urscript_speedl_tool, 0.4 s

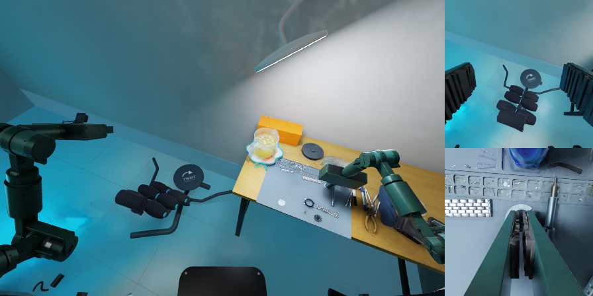R 505 809 447, 7 97 22, 95 1 -33, 4. L -446 490 494, 2 67 74, 100 0 -3, 80. Base. Camera 830, 0 77 64, 100 0 0

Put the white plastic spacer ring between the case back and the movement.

speedl(in_tool([-0.002, -0.001, 0.011, 0.00, 0.00, 0.00]), a=5) # right
rq_move(245) # right
speedl(in_tool([0.000, 0.000, 0.000, 0.00, 0.00, 0.00]), a=5) # left
rq_move(0) # left
set_base([0.000, 0.000, 0.000])
